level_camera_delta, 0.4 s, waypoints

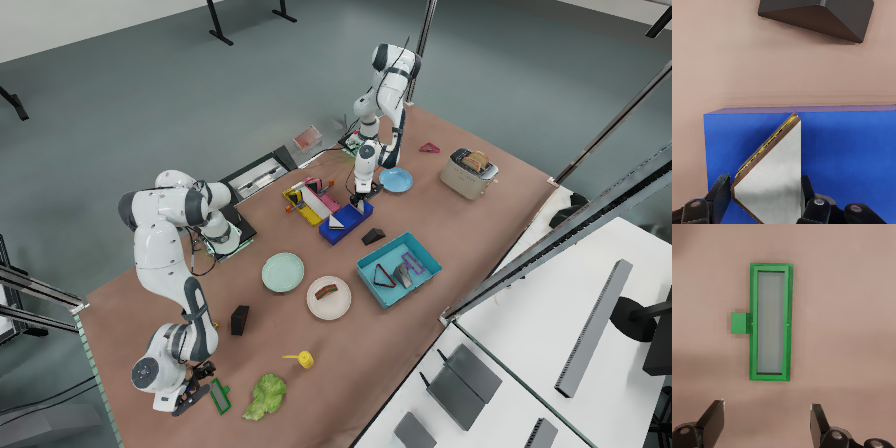R -489 1129 56, 0 100 0, -77 0 -64, 65. L 129 1104 866, -1 100 0, -73 0 -69, 52. Camera 1204, 0 83 55, 100 0 0

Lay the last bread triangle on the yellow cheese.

R500500500 L501497500500500499499
